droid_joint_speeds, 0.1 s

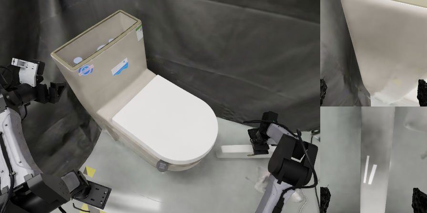R joints -7 144 97 -36 8 63, 465 -389 190, 9 -15 -98, -94 -34 -4, 85. L joints 51 69 76 -52 42 33, 278 474 607, 85 -2 -53, -1 -100 2, 94. Camera -6 0 1156, 48 13 -86, 30 -95 2

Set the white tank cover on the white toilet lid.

[0.00, 0.01, 0.01, 0.00, 0.00, 0.01, 0.10, 0.00, 0.00, 0.00, 0.00, 0.00, 0.00, 0.00]
